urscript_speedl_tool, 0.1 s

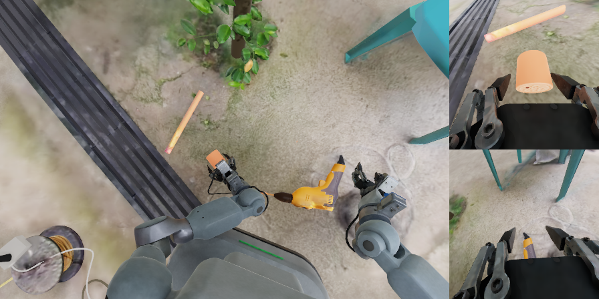R 369 954 14, 24 76 61, 85 14 -51, 66. L -182 1160 58, -54 64 54, 77 12 63, 82. Camera 1189, -12 99 9, 99 12 0

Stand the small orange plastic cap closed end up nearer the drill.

speedl(in_tool([0.000, 0.000, 0.000, 0.00, 0.00, 0.00]), a=5) # right
rq_move(89) # right
speedl(in_tool([0.001, -0.005, 0.002, 0.00, 0.00, 0.00]), a=5) # left
rq_move(149) # left
